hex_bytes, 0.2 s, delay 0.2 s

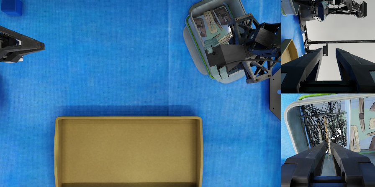R 257 630 101, -3 100 2, -32 -3 95, 1. L -189 472 93, 100 0 2, 0 -100 0, 18. Camera 699, 2 100 0, 100 -2 0

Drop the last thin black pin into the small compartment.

8037FC808800800800FFF800800800800800800AE0
